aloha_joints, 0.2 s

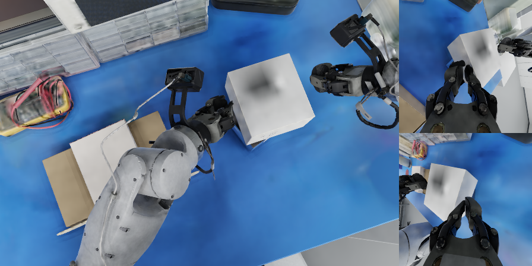R joints -123 29 87 -103 31 -23 6, 421 -310 144, 47 57 -67, 34 -82 -47, 0. L joints 61 -83 -46 -99 38 24 -49, 417 -121 143, 42 -70 -58, -39 -72 57, 0. Camera 230 0 887, 20 -6 -98, -30 -95 0
[1.070, -1.453, -0.797, -1.726, 0.669, 0.422, -0.859, 0.00, -2.143, 0.501, 1.521, -1.800, 0.548, -0.408, 0.100, 0.00]

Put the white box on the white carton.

[1.076, -1.493, -0.773, -1.654, 0.681, 0.401, -0.815, 0.00, -2.254, 0.515, 1.594, -1.802, 0.539, -0.374, 0.054, 0.00]
